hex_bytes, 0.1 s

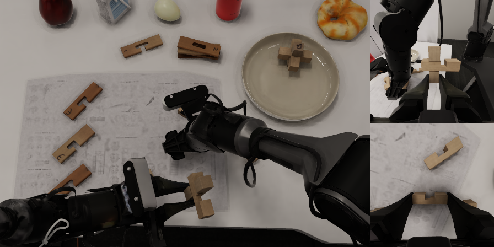R 31 838 297, -9 97 24, 94 0 33, 71. L 13 711 155, 91 35 24, 26 0 -97, 19. Camera 859, 1 93 37, 100 -1 0

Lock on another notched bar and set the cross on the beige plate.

8097FC7EF80C80A8026E7800800800800800800F16
